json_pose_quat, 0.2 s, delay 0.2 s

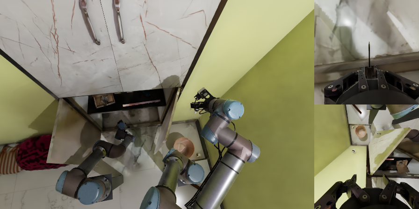R 380 -366 613, 49 1 -87, -2 100 0, 87. L 603 176 -562, 17 -2 -99, 12 99 0, 34. Camera 75 6 1399, 38 -14 -92, -16 -98 9
{"right": {"position": [0.380, -0.366, 0.613], "rotation": [0.254, -0.011, 0.967, 0.001], "gripper": 0.087}, "left": {"position": [0.603, 0.176, -0.562], "rotation": [0.086, 0.061, 0.994, -0.006], "gripper": 0.034}}

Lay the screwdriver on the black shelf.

{"left": {"position": [0.606, 0.174, -0.560], "rotation": [0.087, 0.061, 0.994, -0.007], "gripper": 0.000}}
